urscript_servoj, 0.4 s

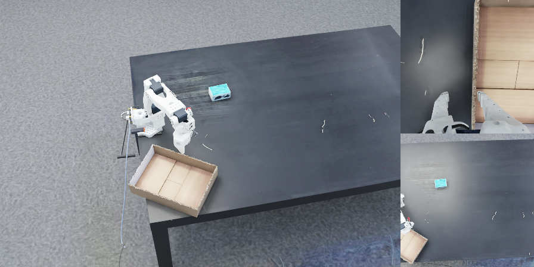R joints 65 5 -4 89 126, 88 -177 78, 2 2 -100, -53 -85 -3, 35. Camera 8 -932 1066, 11 63 -77, 99 -17 0
servoj([1.1323, 0.0955, -0.0643, 1.5613, 2.1976])
rq_move(176)

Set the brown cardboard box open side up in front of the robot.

servoj([1.1379, 0.1040, 0.0210, 1.4579, 2.1980])
rq_move(178)
